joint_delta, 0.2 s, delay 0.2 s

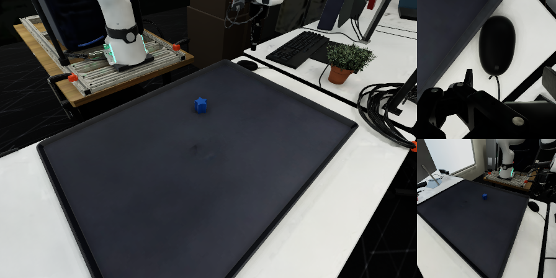R joints 26 17 20 -131 -10 147 13, 372 395 99, 0 0 -100, -66 75 0, 81. Camera 912 -364 469, -50 48 -72, 67 74 3

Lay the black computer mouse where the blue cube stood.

R512529493524490500522499
